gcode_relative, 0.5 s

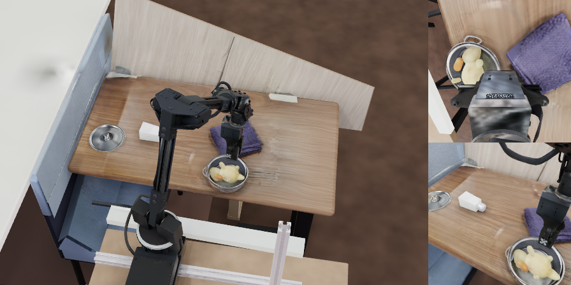R 269 -116 41, -16 2 -99, 98 -14 -16, 22. Camera -620 -240 1176, 62 12 -77, 19 -98 0

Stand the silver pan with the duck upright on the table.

G91 G1 X2.5 Y-1.1 Z-4.9 A-0.4 B-1.0 C0.2 S5.0
